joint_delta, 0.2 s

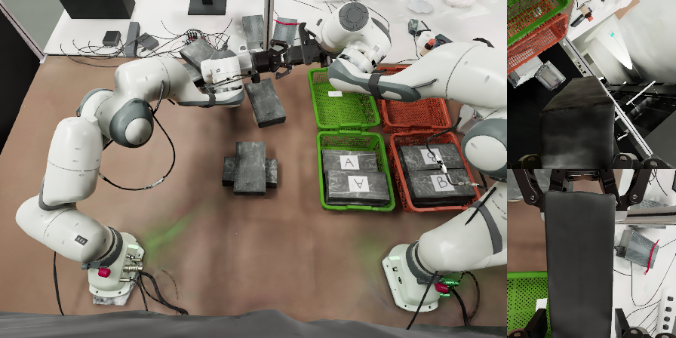R joints 11 15 22 -101 -36 144 -51, 670 -179 357, 58 5 -81, 79 22 58, 66. L joints -24 50 -19 -70 -111 140 -10, 679 -104 324, 28 -96 -1, 78 22 58, 50. Camera -171 12 1095, 44 3 -90, 4 -100 -1

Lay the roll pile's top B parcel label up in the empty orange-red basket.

R500498500498500501500459 L500500500500501500500460
